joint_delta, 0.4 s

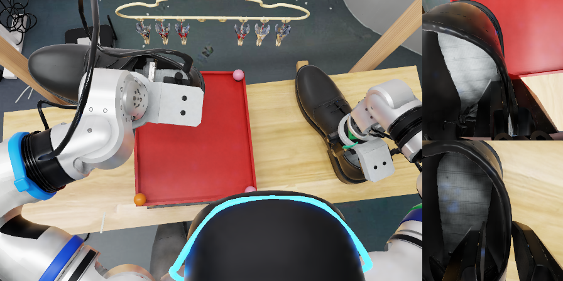R joints -66 -57 66 21 -90 -77 7, 228 -227 73, -18 -1 -98, -36 93 5, 24. L joints -106 76 -71 -33 -21 62 -73, 267 124 272, 24 -15 -96, -96 13 -26, 4. Camera 96 43 794, 22 -1 -98, -3 -100 0

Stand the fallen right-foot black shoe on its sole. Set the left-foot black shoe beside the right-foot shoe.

R436387526421569492475510 L499499497501496502505496
